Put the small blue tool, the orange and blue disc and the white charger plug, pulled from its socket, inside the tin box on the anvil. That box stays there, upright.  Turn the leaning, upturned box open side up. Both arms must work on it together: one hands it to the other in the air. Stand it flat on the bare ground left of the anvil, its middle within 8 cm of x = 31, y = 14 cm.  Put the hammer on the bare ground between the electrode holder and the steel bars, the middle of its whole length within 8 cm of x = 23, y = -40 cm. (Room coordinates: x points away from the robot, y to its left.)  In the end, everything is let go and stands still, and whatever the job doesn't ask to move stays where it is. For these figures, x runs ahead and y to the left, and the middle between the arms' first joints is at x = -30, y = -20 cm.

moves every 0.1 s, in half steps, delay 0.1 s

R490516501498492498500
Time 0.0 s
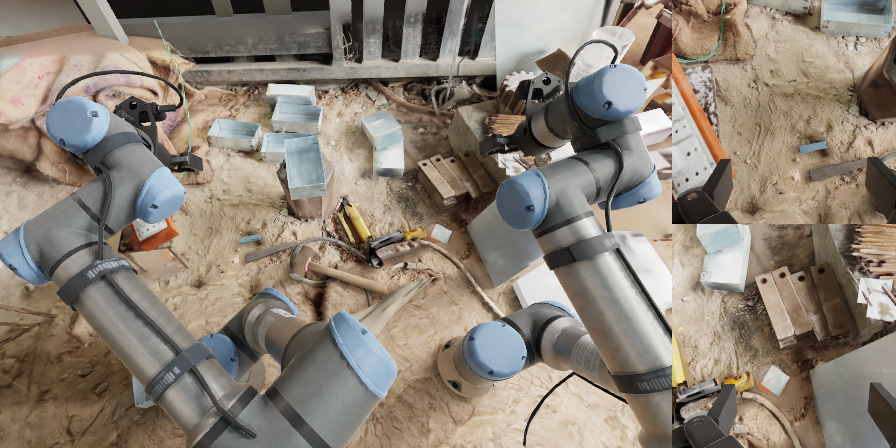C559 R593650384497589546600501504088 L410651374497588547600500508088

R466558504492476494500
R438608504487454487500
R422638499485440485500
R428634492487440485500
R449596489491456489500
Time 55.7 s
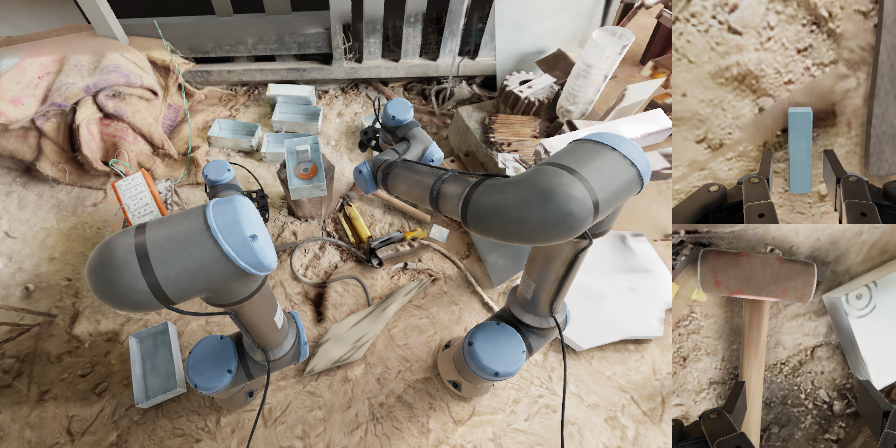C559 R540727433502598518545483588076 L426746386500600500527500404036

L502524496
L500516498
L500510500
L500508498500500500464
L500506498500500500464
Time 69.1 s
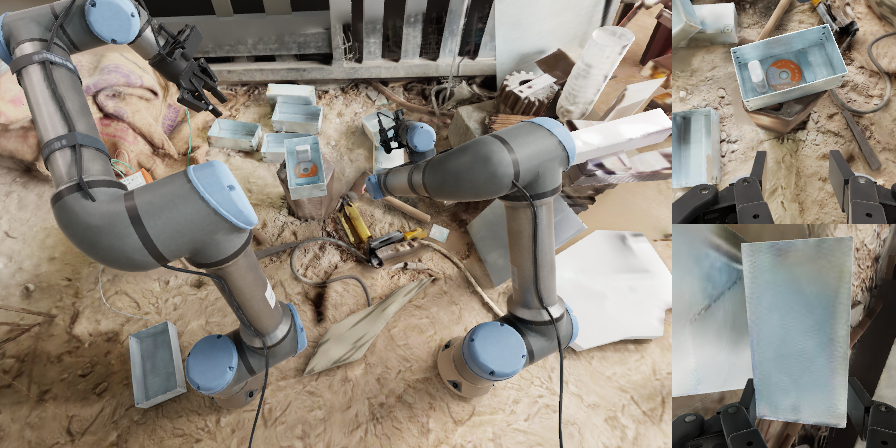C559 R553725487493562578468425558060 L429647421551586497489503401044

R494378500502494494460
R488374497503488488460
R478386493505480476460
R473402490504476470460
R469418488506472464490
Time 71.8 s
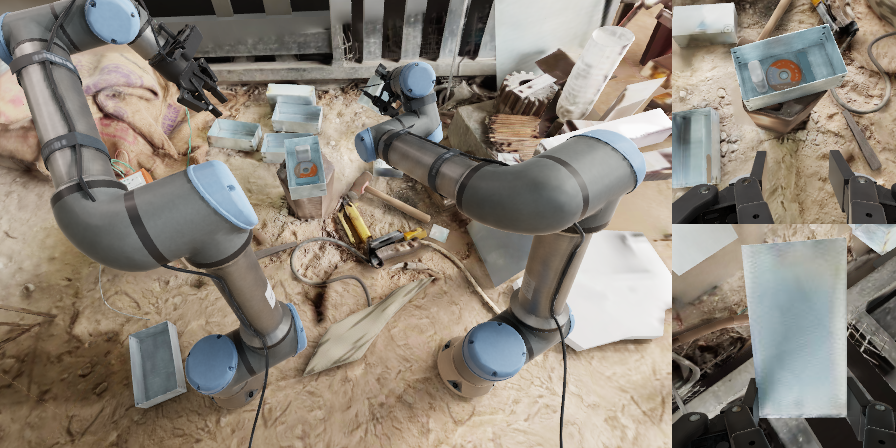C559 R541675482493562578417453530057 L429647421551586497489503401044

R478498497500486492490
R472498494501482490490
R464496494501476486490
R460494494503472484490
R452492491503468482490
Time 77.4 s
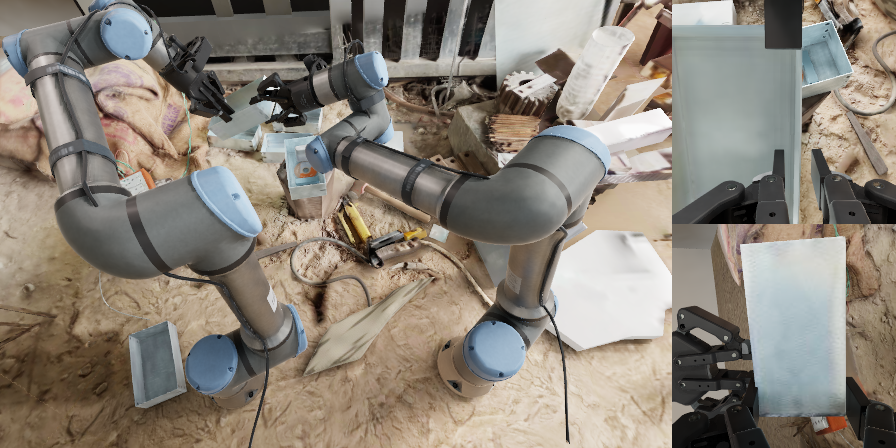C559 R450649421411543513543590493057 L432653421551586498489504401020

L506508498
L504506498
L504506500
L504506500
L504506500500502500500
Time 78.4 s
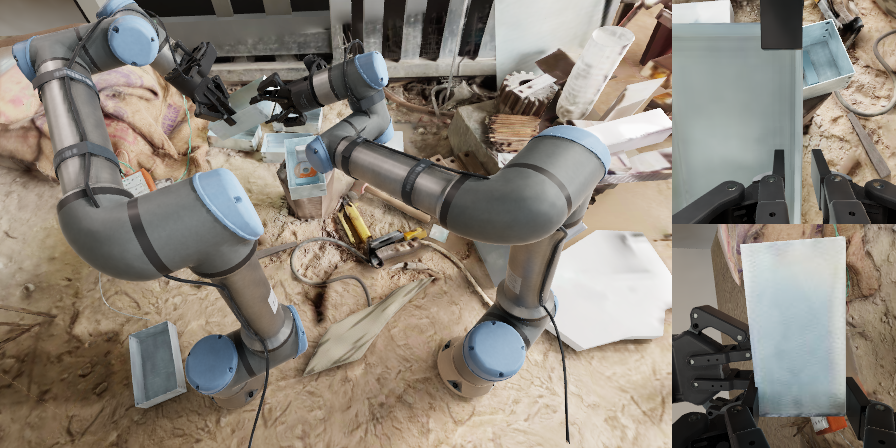C559 R450649421411543513543590493057 L434656421551586497488504401020

L502506500
L502506500
L504504500500500500480
L504504500500500500480
L502502500500500500482
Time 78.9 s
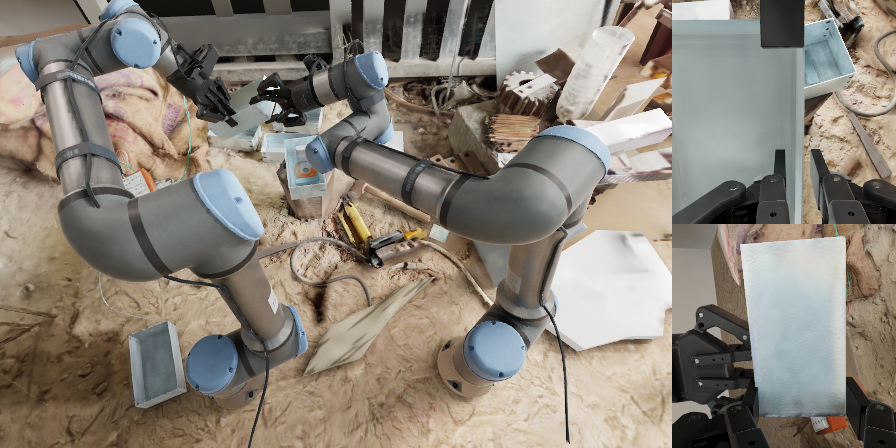C559 R450649421411543513543590493057 L434657421551586497488504401004

hold
hold
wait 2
R500498500500500500531
R500498500500500500531
R500498500500500500531
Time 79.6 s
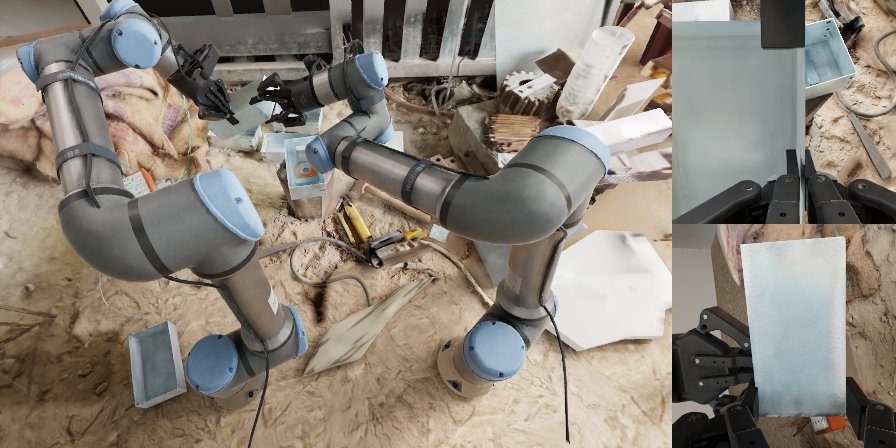C559 R450648421411543513543590493064 L434657421551586497488504401004

R502500500500500500524
R502502500500500500511
hold
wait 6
R522478497
R545456493
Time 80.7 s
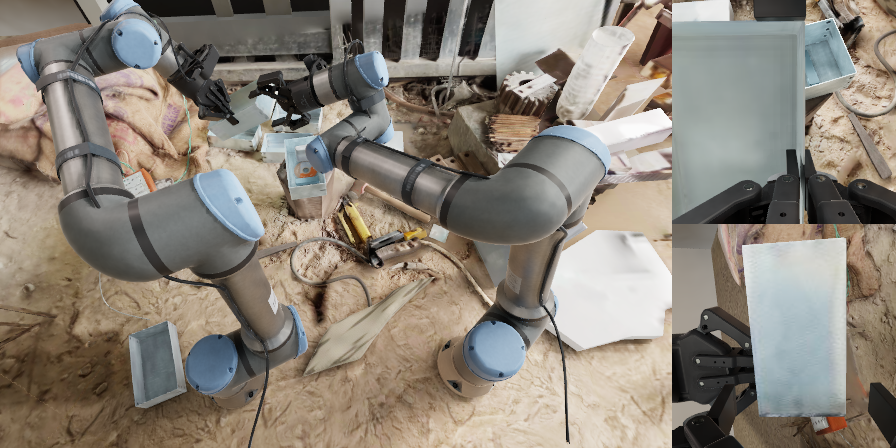C559 R451648421411543513543590493088 L434657421551586497488504401004

R563438490
R561438490
R538460494
R516480497
R500496500
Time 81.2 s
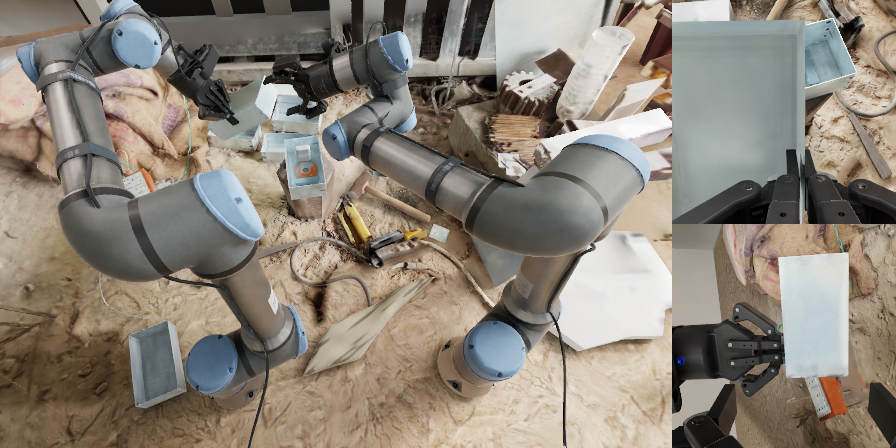C559 R461638420411543513543590492088 L434657421551586497488504401004

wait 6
L498508500
L492526505500500504497
L481552511499498510497
L473578518499498514497
L467604520499496518497
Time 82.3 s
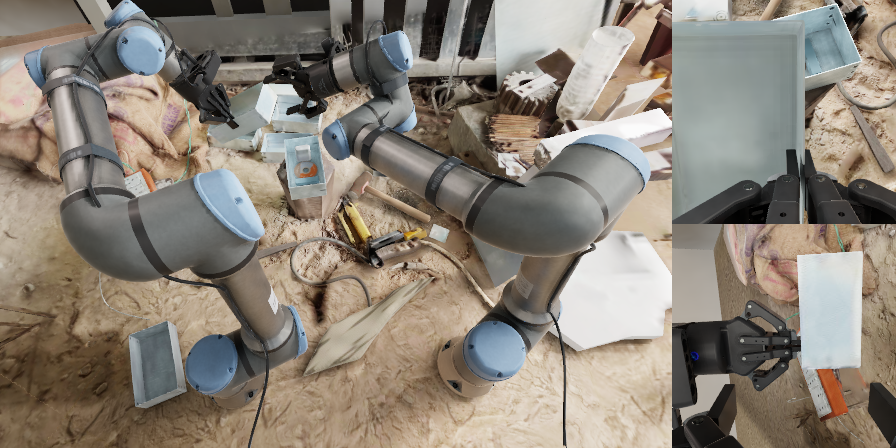C559 R461638420411543513543590493088 L432663422548588497488503401004

L463622522499496520497
L459636518499494524497
L457646513498494526497
L457650507500492528497
L460648502500490528497
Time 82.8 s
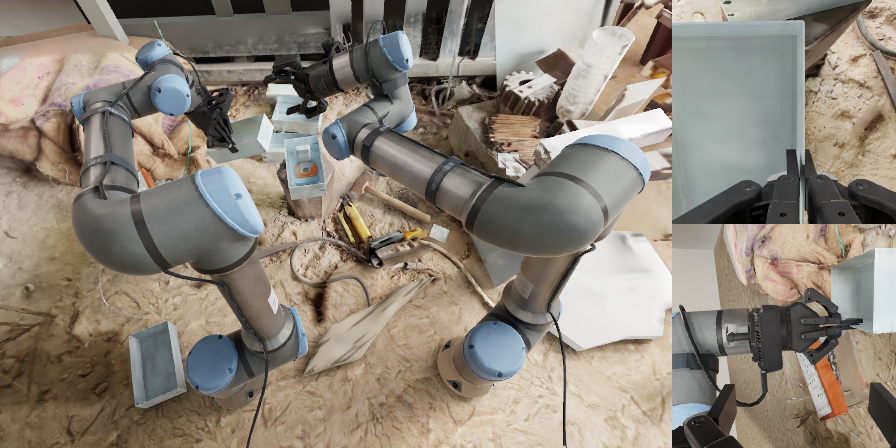C559 R461638420411543513543590493088 L424692426532595498492501400004

L464642494500490526497
L467632488502490526497
L471620482503490524497
L475604478505490524497
L479590477503490520497
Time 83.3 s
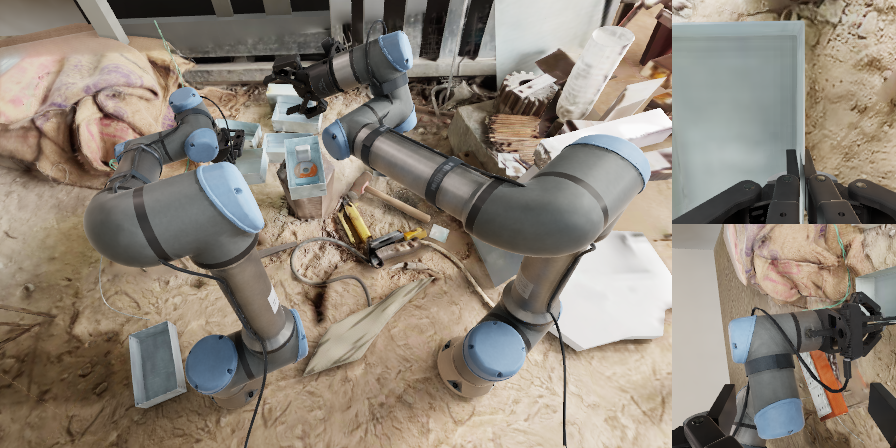C559 R461638420411543513543590493088 L416722423512599502500502400004

L483572477503492516497
L489552481501494512497
L495530488502496508497
L498512496
hold
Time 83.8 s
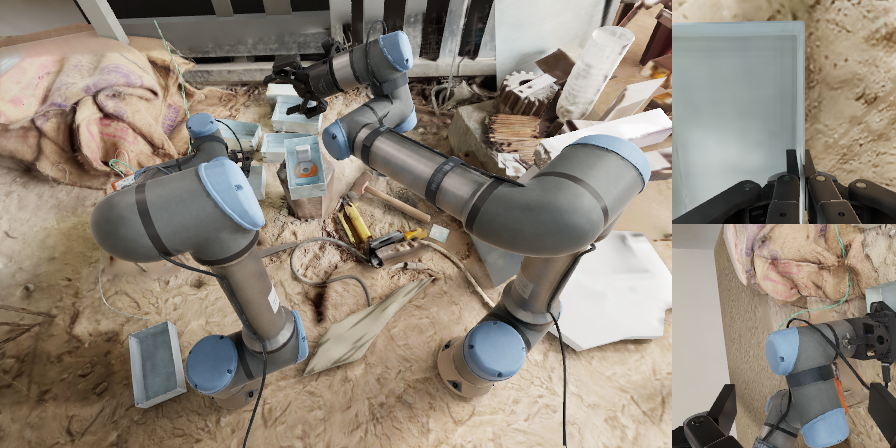C559 R461638420411543513543590493088 L413735419501600504505504400004

hold
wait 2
L498512502
L498524502
L500534500
L500528498
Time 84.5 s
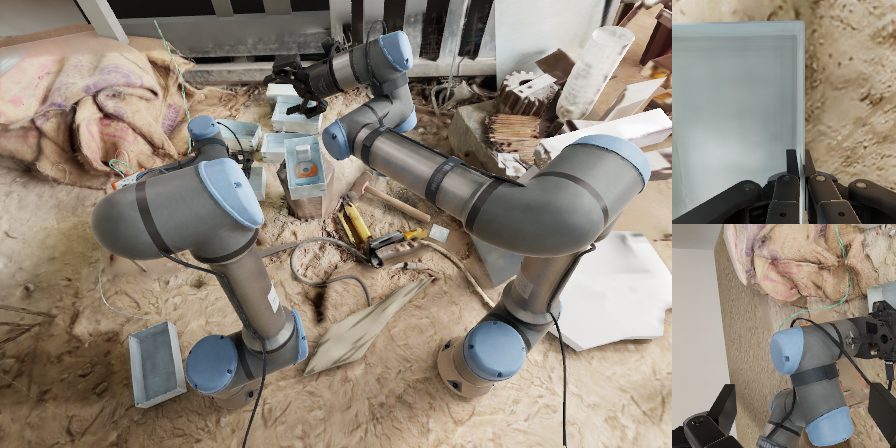C559 R461638420411543513543590493088 L413738419501600504505504400004

L500520498
L500514498
L500510498500500500526
L500506498500500500526
L500502498500500500526
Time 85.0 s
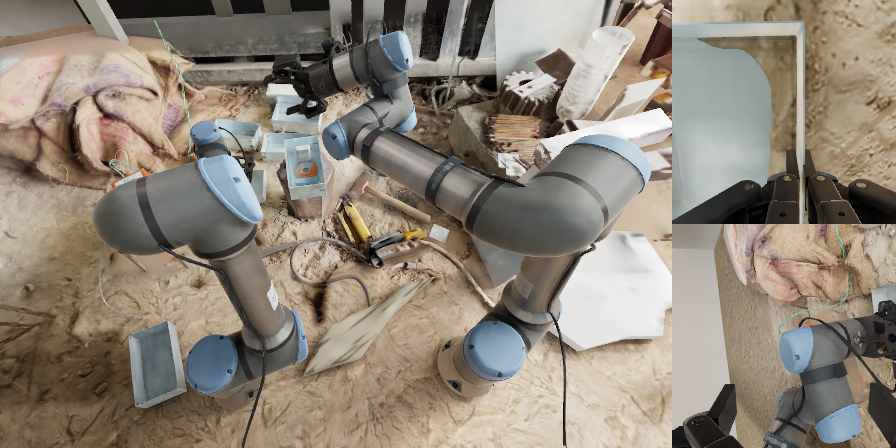C559 R461638420411543513543590493088 L413741419501600504505504400010

L500502498500500500514
hold
hold
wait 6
L500466500
L500432500
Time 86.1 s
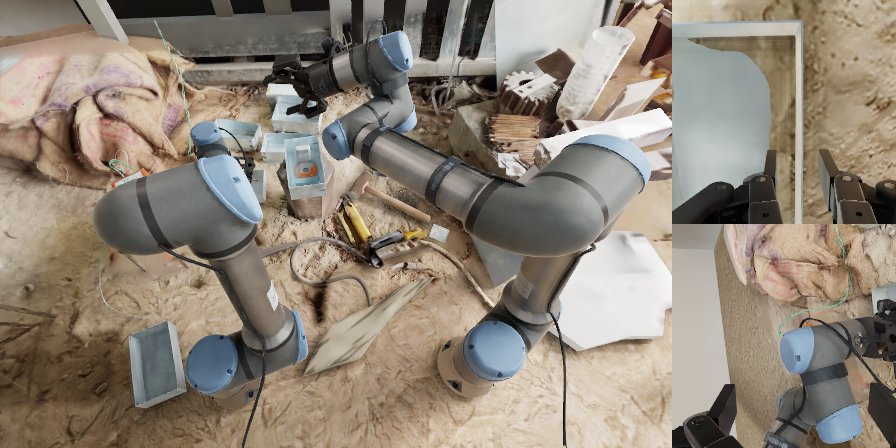C559 R461638420411543513543590493088 L413741419501600504505504400030

L500404502
L500406502
L500406502
L500406502
L500438502
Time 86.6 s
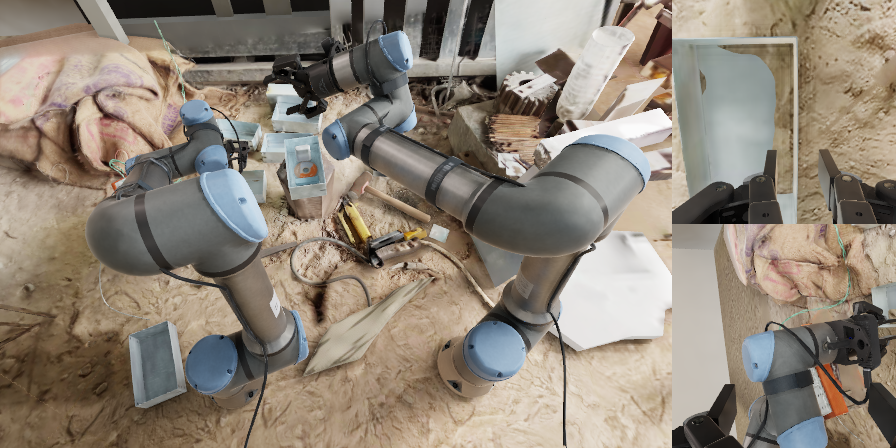C559 R461638420411543513543590493088 L413720419501600504505504400030

L500472502
hold
hold
hold
hold
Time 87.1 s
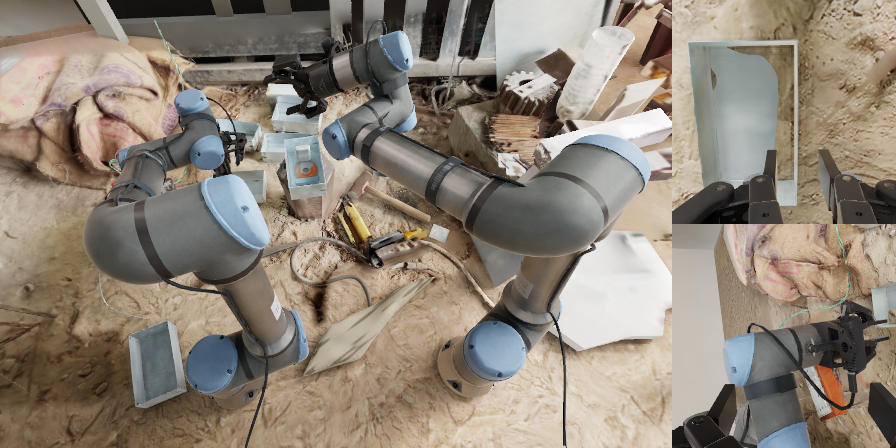C559 R461638420411543513543590493088 L413716419501600504505504400030

hold
hold
hold
hold
hold
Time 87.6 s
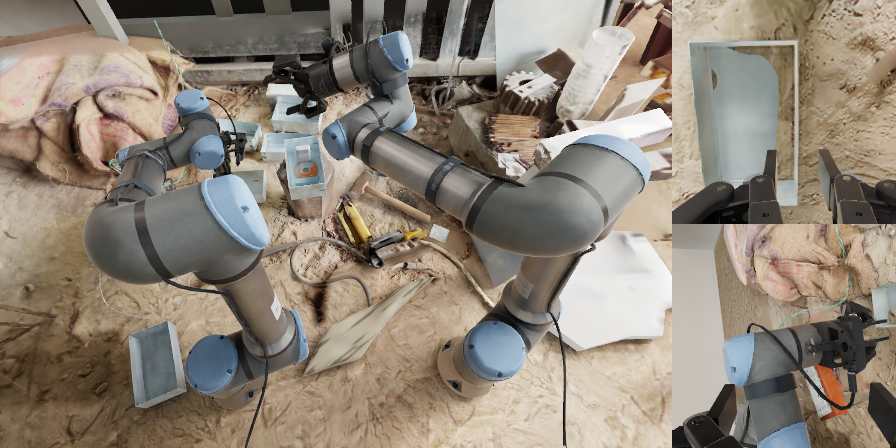C559 R461638420411543513543590493088 L413716419501600504505504400030

hold
hold
hold
hold
hold
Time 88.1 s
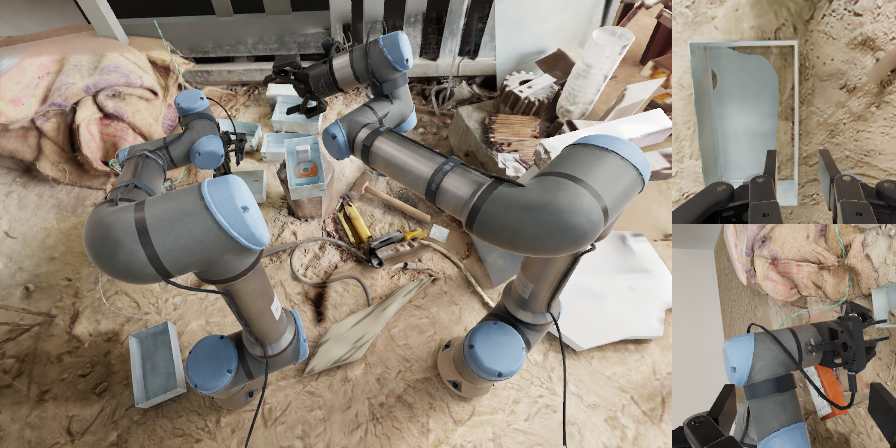C559 R461638420411543513543590493088 L413716419501600504505504400030

done
